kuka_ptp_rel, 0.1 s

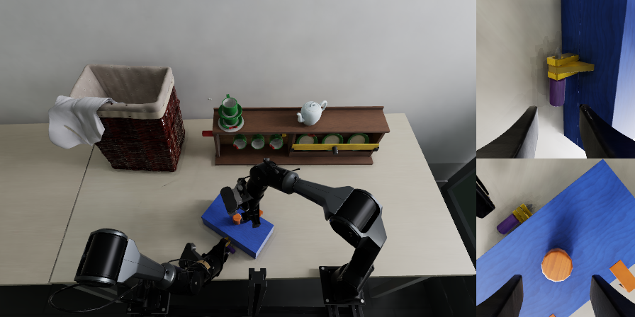R joints 46 104 -71 21 55 -70, 208 6 133, -9 32 -94, 97 24 -1, 52. L joints -97 88 -16 -87 -32 -56, 95 69 61, 52 -39 -76, 61 -46 65, 32. Camera -158 4 998, 55 0 -83, -3 -100 -3

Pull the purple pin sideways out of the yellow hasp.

R: PTP_REL {A1 0.25, A2 0.72, A3 0.65, A4 0.43, A5 -1.36, A6 -0.45}
R: GRIP(52.0)
L: GRIP(32.1)
